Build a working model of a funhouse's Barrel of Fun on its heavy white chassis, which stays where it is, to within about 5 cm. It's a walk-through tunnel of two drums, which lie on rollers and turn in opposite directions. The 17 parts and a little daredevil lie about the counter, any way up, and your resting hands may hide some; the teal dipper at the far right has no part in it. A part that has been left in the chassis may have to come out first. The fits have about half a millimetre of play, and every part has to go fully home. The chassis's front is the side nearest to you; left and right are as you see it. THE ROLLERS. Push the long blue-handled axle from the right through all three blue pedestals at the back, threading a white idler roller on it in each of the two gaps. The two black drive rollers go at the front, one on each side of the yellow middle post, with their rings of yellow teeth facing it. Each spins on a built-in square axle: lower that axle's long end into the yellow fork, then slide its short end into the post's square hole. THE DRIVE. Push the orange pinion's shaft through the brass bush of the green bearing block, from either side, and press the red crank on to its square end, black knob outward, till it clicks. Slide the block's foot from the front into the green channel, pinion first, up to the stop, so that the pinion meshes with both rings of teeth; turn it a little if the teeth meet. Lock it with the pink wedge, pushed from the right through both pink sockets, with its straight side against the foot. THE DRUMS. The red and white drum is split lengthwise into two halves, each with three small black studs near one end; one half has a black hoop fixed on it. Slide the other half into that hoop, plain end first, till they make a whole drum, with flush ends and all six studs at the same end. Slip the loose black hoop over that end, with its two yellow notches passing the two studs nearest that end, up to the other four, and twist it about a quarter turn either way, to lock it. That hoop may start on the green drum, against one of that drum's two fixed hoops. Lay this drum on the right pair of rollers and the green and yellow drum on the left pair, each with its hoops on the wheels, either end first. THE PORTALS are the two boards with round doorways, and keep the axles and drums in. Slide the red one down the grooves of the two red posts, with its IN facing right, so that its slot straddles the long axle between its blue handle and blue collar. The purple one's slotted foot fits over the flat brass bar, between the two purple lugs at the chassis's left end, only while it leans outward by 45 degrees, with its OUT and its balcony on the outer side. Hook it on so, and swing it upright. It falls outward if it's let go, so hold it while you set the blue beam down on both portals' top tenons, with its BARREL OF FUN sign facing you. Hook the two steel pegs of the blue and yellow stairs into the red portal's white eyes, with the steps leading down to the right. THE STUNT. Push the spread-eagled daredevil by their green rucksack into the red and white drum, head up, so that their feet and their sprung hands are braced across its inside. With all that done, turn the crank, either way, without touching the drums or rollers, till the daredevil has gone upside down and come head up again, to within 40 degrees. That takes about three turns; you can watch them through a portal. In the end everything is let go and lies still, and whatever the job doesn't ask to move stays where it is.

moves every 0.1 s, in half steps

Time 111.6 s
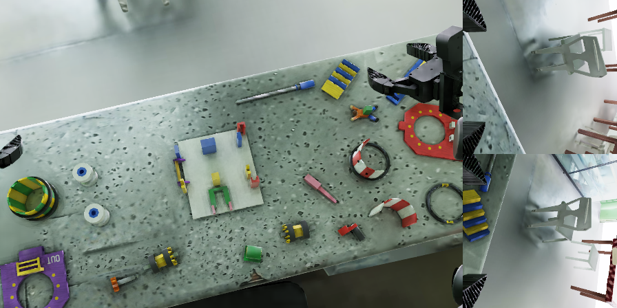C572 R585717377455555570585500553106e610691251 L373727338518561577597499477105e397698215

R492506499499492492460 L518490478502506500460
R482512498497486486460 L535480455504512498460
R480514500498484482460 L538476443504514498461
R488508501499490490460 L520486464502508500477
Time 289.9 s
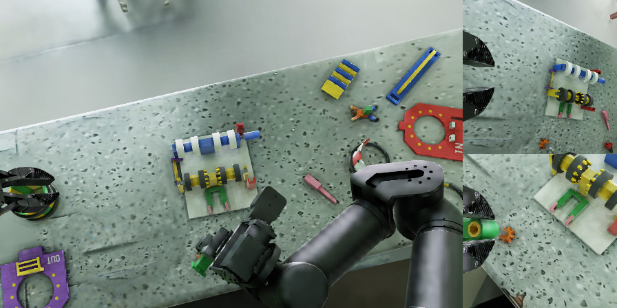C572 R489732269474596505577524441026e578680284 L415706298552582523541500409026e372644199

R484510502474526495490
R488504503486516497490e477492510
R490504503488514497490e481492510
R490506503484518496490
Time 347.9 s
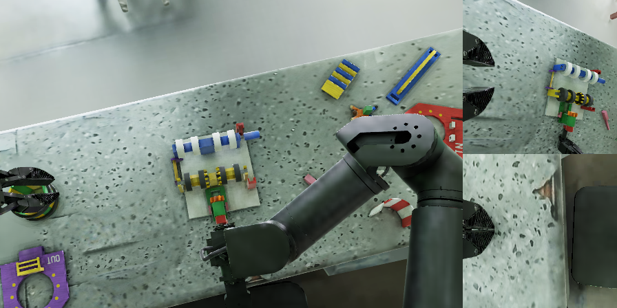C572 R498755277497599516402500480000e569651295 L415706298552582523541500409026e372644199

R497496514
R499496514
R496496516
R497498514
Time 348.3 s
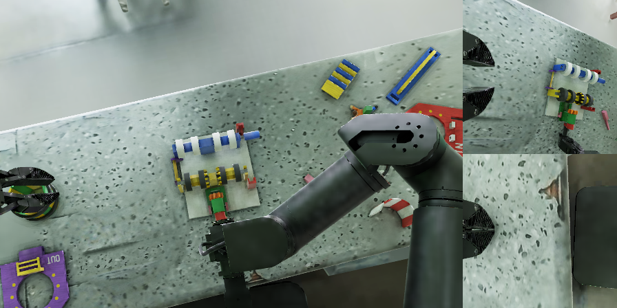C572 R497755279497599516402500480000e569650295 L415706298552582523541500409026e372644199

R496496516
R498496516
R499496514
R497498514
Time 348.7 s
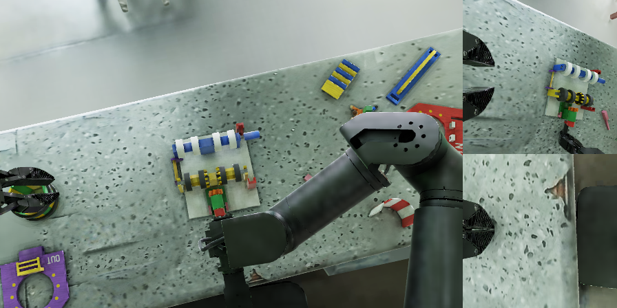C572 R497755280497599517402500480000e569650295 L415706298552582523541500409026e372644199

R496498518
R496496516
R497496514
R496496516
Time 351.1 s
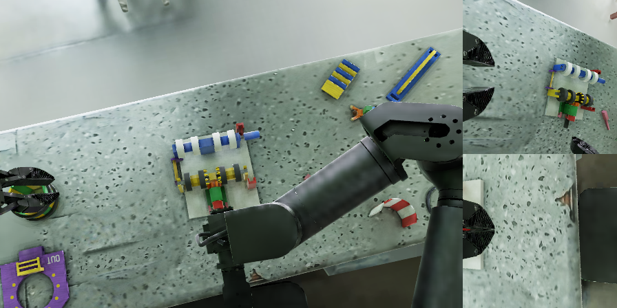C572 R497739281496598517402500481000e574642295 L415706298552582523541500409026e372644199

hold
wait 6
R516502504497514506527
R529502507495530510527
R539504508493536511521
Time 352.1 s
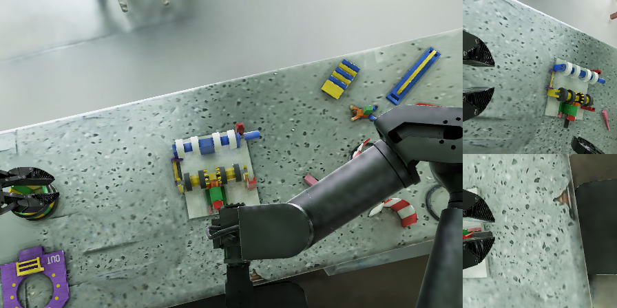C572 R500739282494599516400495495021e580643293 L415706298552582523541500409026e372644199

R538506504491534511508
R540506504491536511500
R538504506493536511500
R538504506493536511500
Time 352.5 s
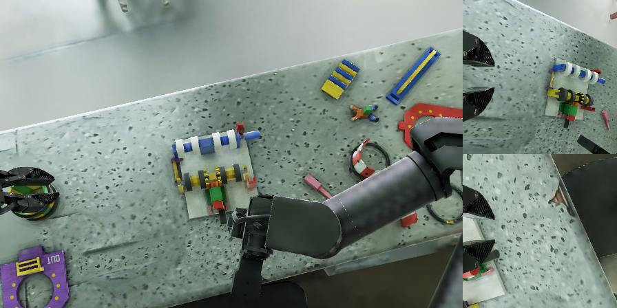C572 R508740284489599513403487521026e593647288 L415706298552582523541500409026e372644199

R538504506493536513500
R538504506493536513500
R538504506491536511500
R535504507493536511500
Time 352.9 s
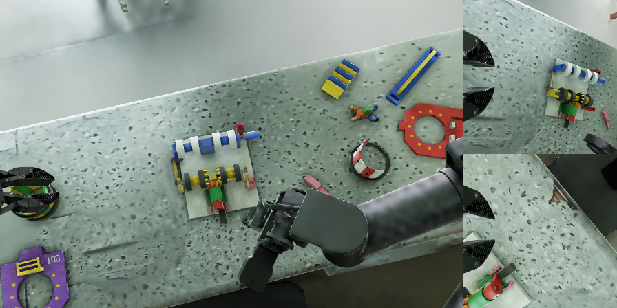C572 R515740285483598511414480546026e604651281 L415706298552582523541500409026e372644199

R535502509493536511500
R538504506493536511500
R537502510495536514500e551520447
R538504506493534513500e550518445
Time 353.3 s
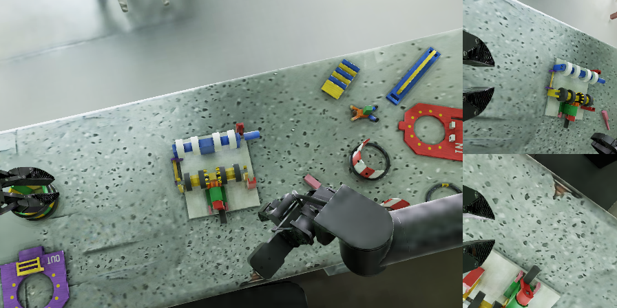C572 R523741287477597512430476568026e614654271 L415706298552582523541500409026e372644199

R537504508493536511500
R537502510493536511500
R537502510493536511500
R539502512493536511500
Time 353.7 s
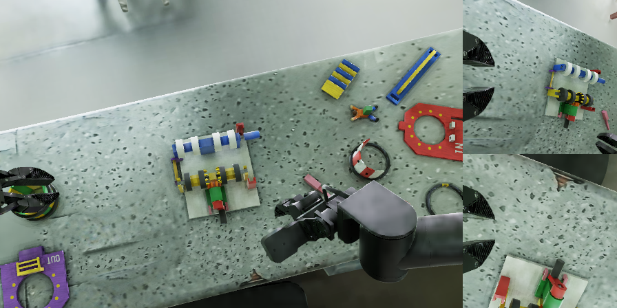C572 R530742289472595513453475585026e622654261 L415706298552582523541500409026e372644199

R537502512495536512500
R539502514495536512500
R539502512493536511500
R539502514495536512500
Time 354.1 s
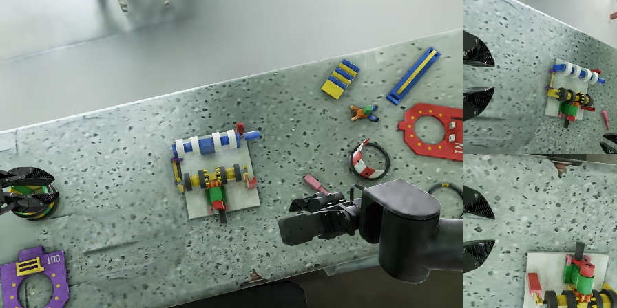C572 R537742290468593516479477595026e628652252 L415706298552582523541500409026e372644199

R539502516495536512500
R541502514493536511500
R541502516495536510500
R541502514495538510500
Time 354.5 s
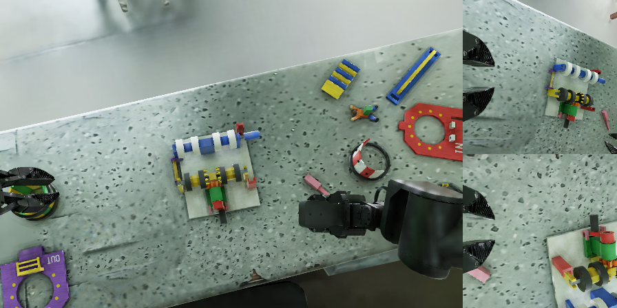C572 R544742292464591520506481598026e631648244 L415706298552582523541500409026e372644199

R541502514495536512500
R543502516495536512500
R543504512493538509500
R541504510493536509500
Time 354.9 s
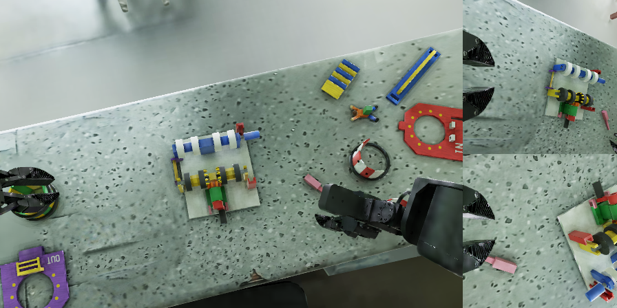C572 R552743295463589525533487594026e633645236 L415706298552582523541500409026e372644199

R541504514495536512500
R541504514495534510500
R535504509495528508500
R527502509497522508500
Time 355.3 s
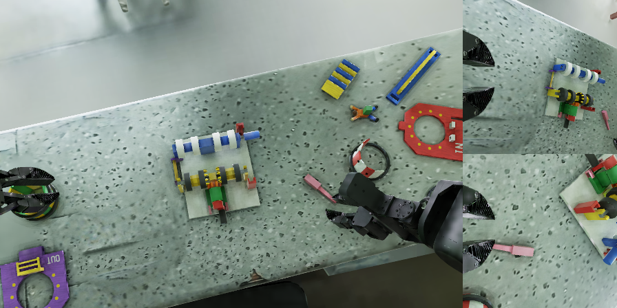C572 R558743297462588530553494584026e634642230 L415706298552582523541500409026e372644199

R518502506498514504500
R516502506498512502500e500488498
R516500506498512504500
R520504504498514504500
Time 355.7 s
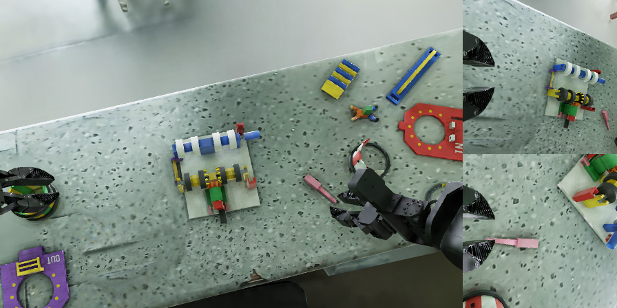C572 R561743298462587532561497579026e635641229 L415706298552582523541500409026e372644199

R520504504498516504500
R520502504498514504500
R516502504498510502500
R508502501
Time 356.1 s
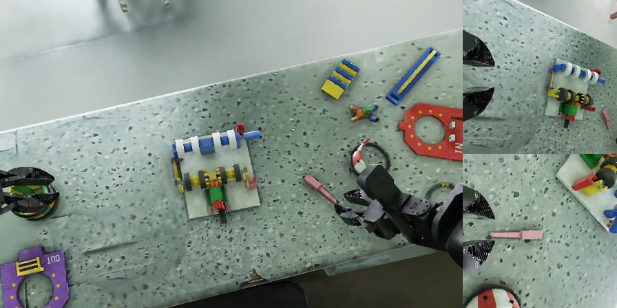C572 R563743298463587534567500574026e635640227 L415706298552582523541500409026e372644199

R504502500
hold
hold
R488502517498488496500
R473504532495476491500
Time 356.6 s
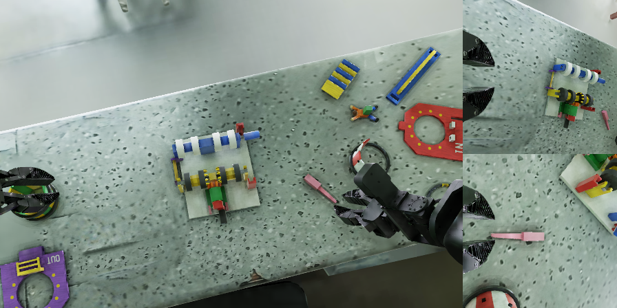C572 R562744299463588529563500578026e634641231 L415706298552582523541500409026e372644199

R462498544497472492500
R464498545497474492500
R477498532501470492500
R486496523507466495500
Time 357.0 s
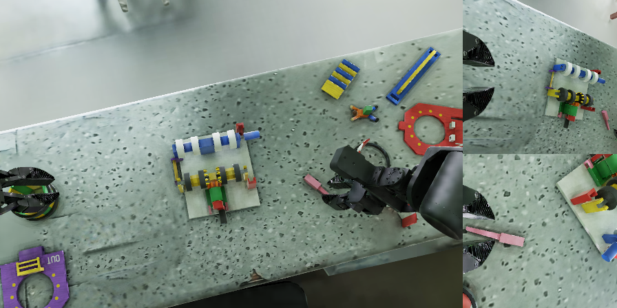C572 R556744306463591520543498590026e632647243 L415706298552582523541500409026e372644199

R495498510506464497500
R493500505504464496500
R496504502504464496500
R494502501504464496500
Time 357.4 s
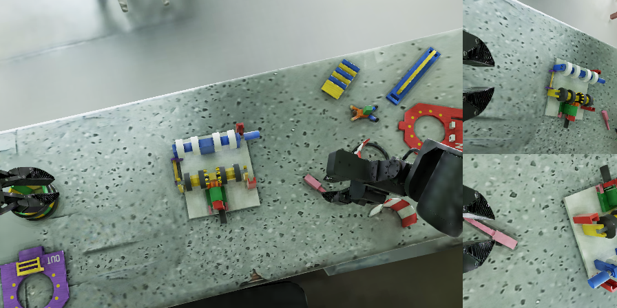C572 R555744307461591514517493598026e631648244 L415706298552582523541500409026e372644199

R496504500505464494500
R494504501506464497500
R496504500504464496500
R498504500504464496500
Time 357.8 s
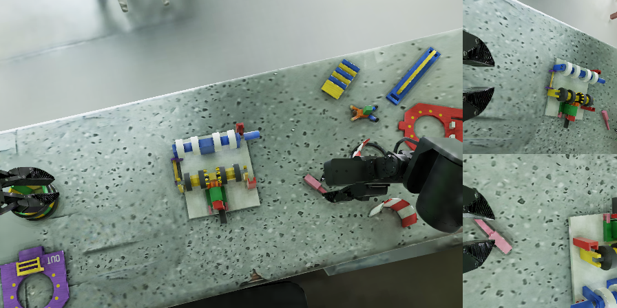C572 R554744308461592507489488599026e630649246 L415706298552582523541500409026e372644199

R496504502506464497500
R498504502504464496500
R496504502504464496500
R497502506507464495500
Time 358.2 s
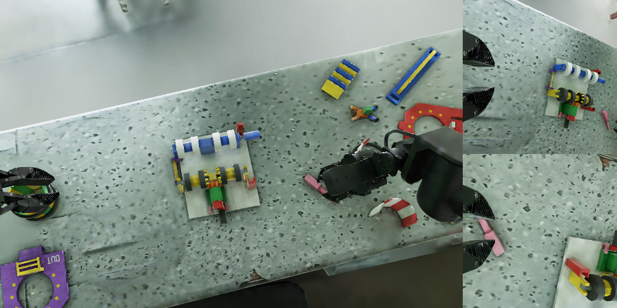C572 R554744308463593500462485591026e629651248 L415706298552582523541500409026e372644199

R497502506507464495500
R495500506506464497500
R497500506504464496500
R497500506506464497500
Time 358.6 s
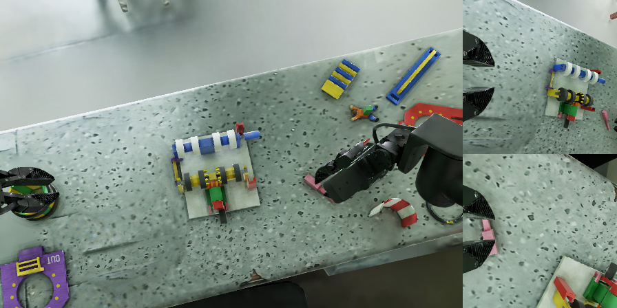C572 R553744308467594495439483577026e627652252 L415706298552582523541500409026e372644199

R497502508506464497500
R497502506504464496500
R497500508507464495500
R497500508507464495500e484520521
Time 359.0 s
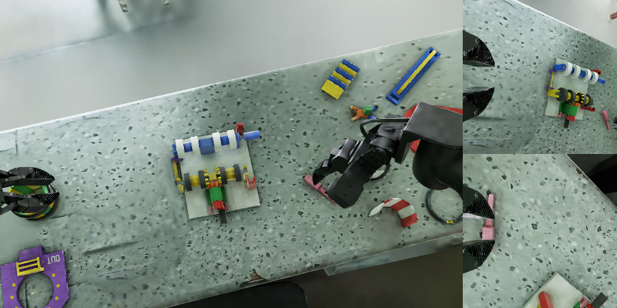C572 R553745309473596490419483557026e624654257 L415706298552582523541500409026e372644199

R495500506506462497500e484522523
R493500505506464499500
R495502506506464497500
R495500508506464497500
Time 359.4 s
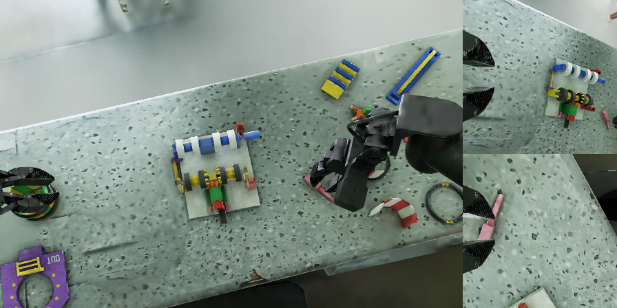C572 R552745309478597487407483532026e621658262 L415706298552582523541500409026e372644199

R495498510506464497500
R497498510507464495500
R495498508507464495500
R495500506506462497500
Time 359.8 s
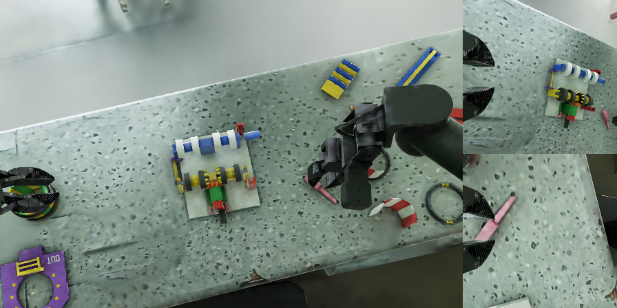C572 R551745310485598487401485504026e616659268 L415706298552582523541500409026e372644199

R497500506506462497500
R495498508506464497500
R493498507506464497500
R495500506506464497500
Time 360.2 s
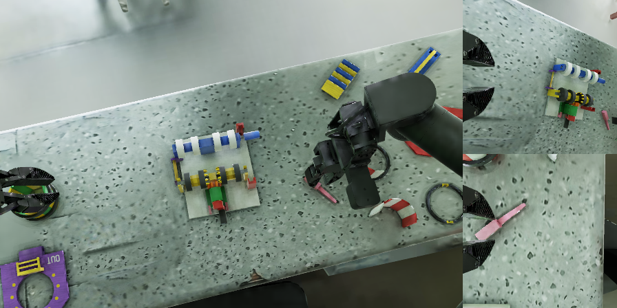C572 R551745311491599488403489477026e611660274 L415706298552582523541500409026e372644199

R495500506504464496500
R493498507504462496500
R493498507506462497500
R493498507506464497500
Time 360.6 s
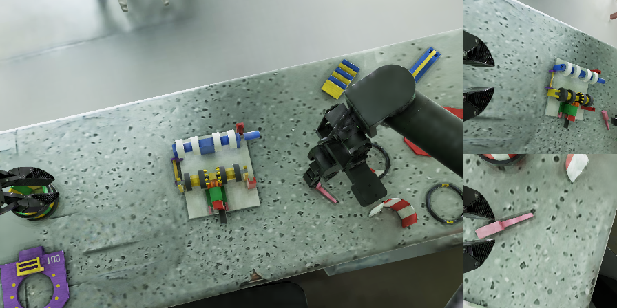C572 R551745312498600490413493451026e605660278 L415706298552582523541500409026e372644199

R493498507506464497500
R493496507506462497500
R493496505506462497500
R492498503506464497500
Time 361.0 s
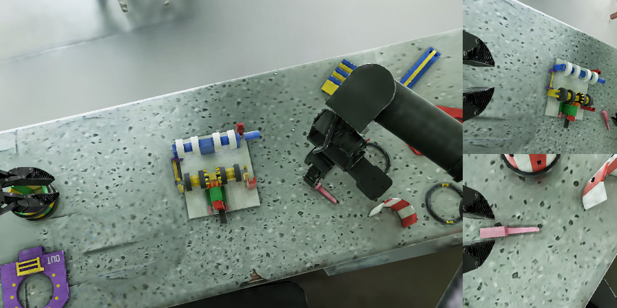C572 R550745314503600496430499429026e601661281 L415706298552582523541500409026e372644199

R492500499502478498500
R492500497500494500500e498492504
hold
hold
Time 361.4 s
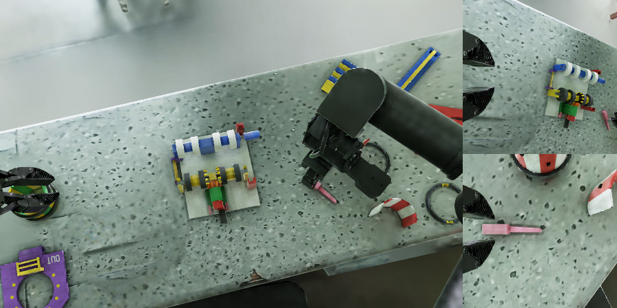C572 R549745313504600496434500425026e599661282 L415706298552582523541500409026e372644199

hold
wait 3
R502516500
R504528498
R501530492
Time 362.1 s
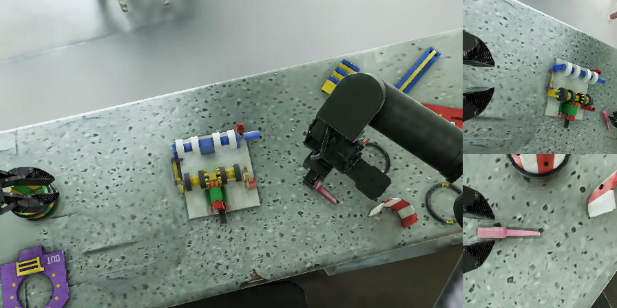C572 R550748314504600497434501425026e599663282 L415706298552582523541500409026e372644199

R499524494e504496500
R498514496e504482502
R504508500
R502512500
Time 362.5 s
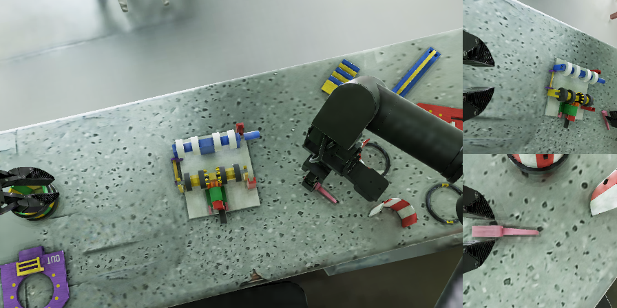C572 R550751314504600497434500425026e600662282 L415706298552582523541500409026e372644199

R500516498
R498516496e502484504
R496516498e501476506
R506508501
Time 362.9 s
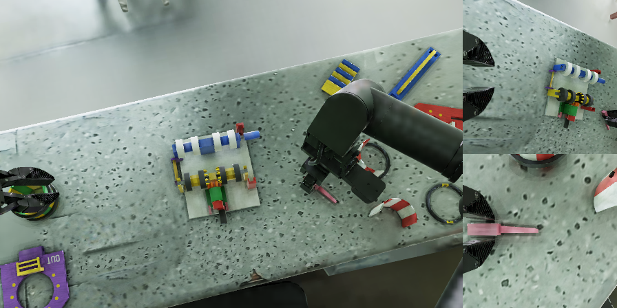C572 R550755313503600496434500425026e599660282 L415706298552582523541500409026e372644199

R504502500
hold
hold
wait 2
R500500500500500500474
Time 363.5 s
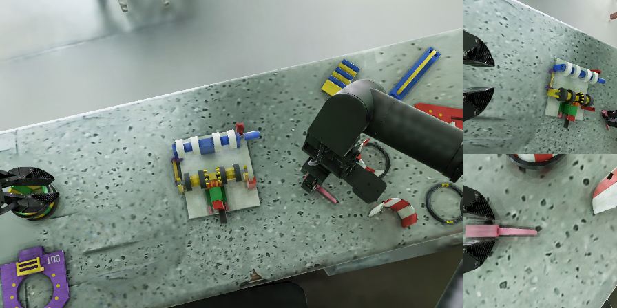C572 R550755313504600496434500425022e600660283 L415706298552582523541500409026e372644199

R500500498500500500474
R500500498500500500483
R500500500500500500486
R500500500500500500486
R500500500500500500486
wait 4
R500476500
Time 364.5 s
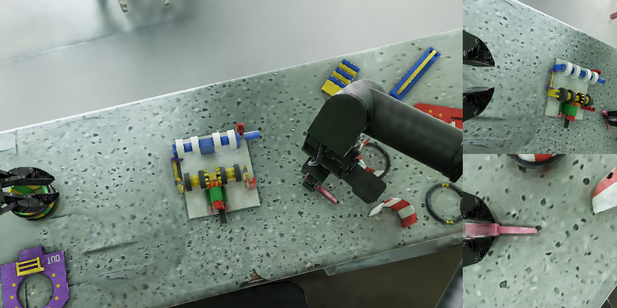C572 R550754313504600496434500425015e600659283 L415706298552582523541500409026e372644199

R500450500
R502438504
R504438504e510446503
R504464504e506460503
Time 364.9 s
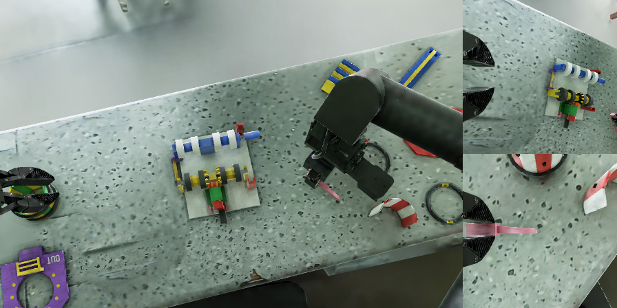C572 R550743313503600496434499425015e601652283 L415706298552582523541500409026e372644199

R505486507
hold
hold
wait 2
R492502495500516500490
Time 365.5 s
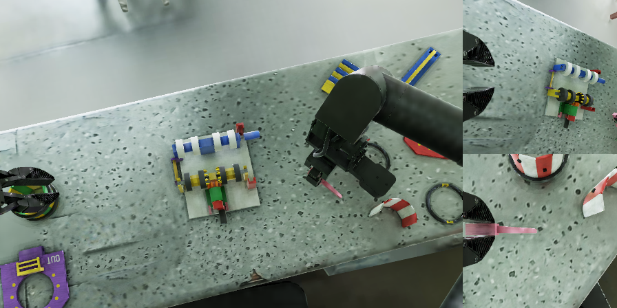C572 R549742313503600496432500426015e601650283 L415706298552582523541500409026e372644199

R485504492500532500490
R489506493500536500490
R491506493500536500490
R489506491500536498490
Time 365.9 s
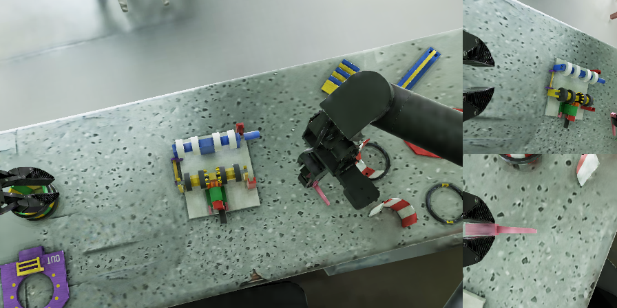C572 R546743312502600496415499447015e603650282 L415706298552582523541500409026e372644199

R487506491500536498490
R485506488500536500490
R485506488500536500490
R485508487498534500490
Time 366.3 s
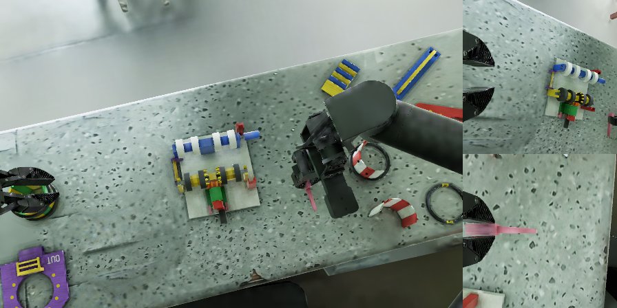C572 R543744310501600496404500472015e606651279 L415706298552582523541500409026e372644199

R483508486498534500490
R485508487498536500490
R483508484498536500490
R483506486500536500490
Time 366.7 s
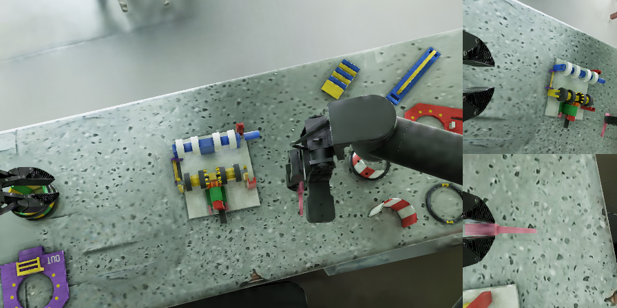C572 R539745308500600495400500499015e609652277 L415706298552582523541500409026e372644199

R481506486500536500490
R483506486498536500490
R483506486498536502490
R483504488500536500490
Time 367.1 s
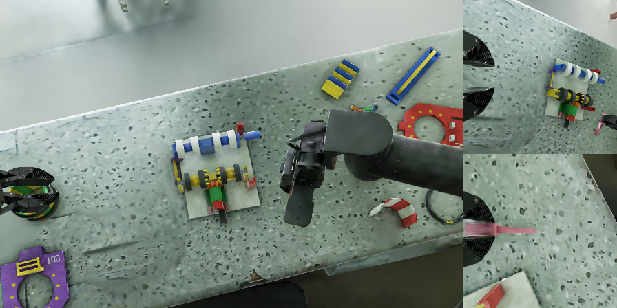C572 R536746307498600496403500526015e610654276 L415706298552582523541500409026e372644199

R481504486500534500490
R479504486500534502490
R479506486498536500490
R479506486498536500490
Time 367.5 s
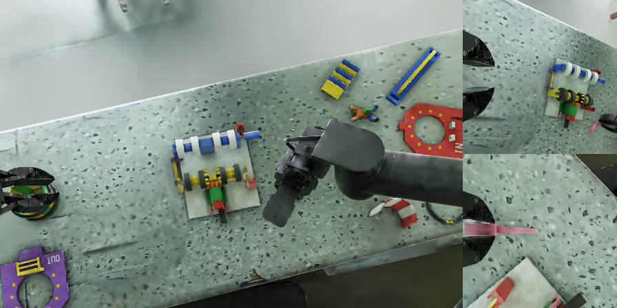C572 R533747305498600496414500552015e610657275 L415706298552582523541500409026e372644199

R477504486500534502490e492528501
R477504486500534502490e490530501
R477506484498534502490
R477506484498534500490
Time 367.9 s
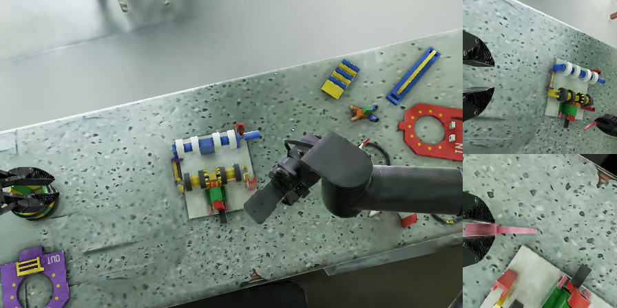C572 R529748303496600497431500573015e607661276 L415706298552582523541500409026e372644199

R477504486500534500490
R475504486500534502490
R475504486498536502490
R477504488498536502490
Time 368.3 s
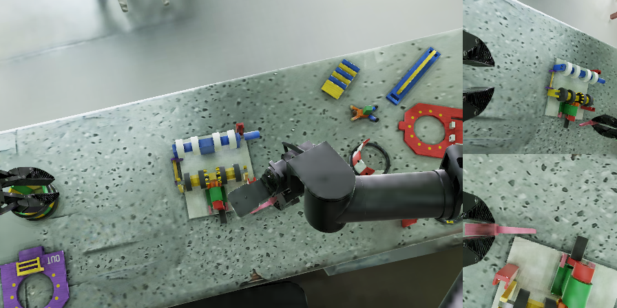C572 R526749301496600498454500589015e602666279 L415706298552582523541500409026e372644199

R475504488500534502490
R477506488500532500490
R479504486498528502490
R483502488498522502490
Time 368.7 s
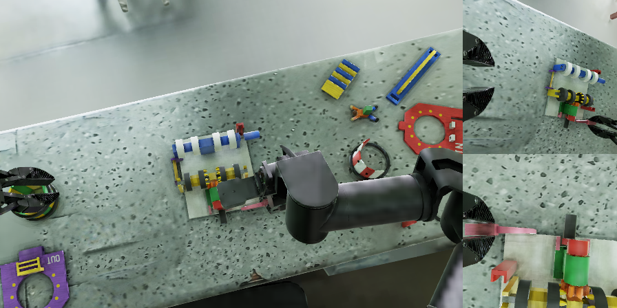C572 R523749300495600499475499597015e596673280 L415706298552582523541500409026e372644199

R483504490500522502490
R481504490500524502490
R483504490498522500490
R493506489498516498490e470586457
